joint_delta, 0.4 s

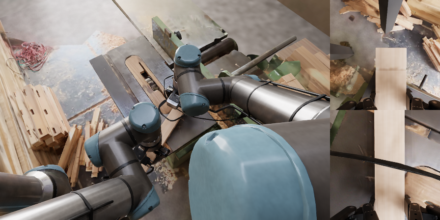R joints 96 -74 121 -136 -90 38, 466 -67 18, 0 0 -100, 53 85 0, 48. L joints 32 -94 144 -140 -90 -26, 283 48 17, 0 1 -100, 53 85 0, 48. Camera 89 -4 755, 44 0 -90, 0 -100 -1

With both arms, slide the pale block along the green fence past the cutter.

R500497497503499513460 L513499496502498523460
